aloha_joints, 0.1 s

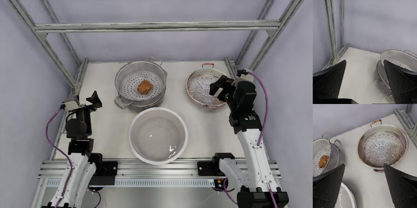R joints 0 48 52 -21 1 20, 307 -293 303, 95 0 -30, -10 -94 -32, 84. L joints -2 26 16 25 -13 -9, 279 330 292, 95 20 24, 15 -97 20, 84. Camera -165 -16 953, 51 2 -86, 1 -100 -2
[-0.040, 0.460, 0.283, 0.435, -0.230, -0.155, 1.00, 0.005, 0.843, 0.905, -0.372, 0.012, 0.345, 1.00]

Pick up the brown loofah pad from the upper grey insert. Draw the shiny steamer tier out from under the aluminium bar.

[-0.063, 0.489, 0.310, 0.412, -0.243, -0.152, 1.00, 0.001, 0.856, 0.909, -0.379, 0.023, 0.351, 0.52]
